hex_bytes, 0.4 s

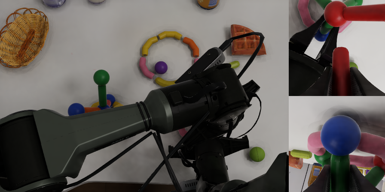R 131 753 209, 5 63 77, -97 21 -10, 17. L 141 639 188, 19 98 10, 76 -21 61, 17. Camera 805, -1 93 36, 100 1 0

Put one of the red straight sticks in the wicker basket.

800800800800800800F2AA4E7C075A82E8597C5FCA
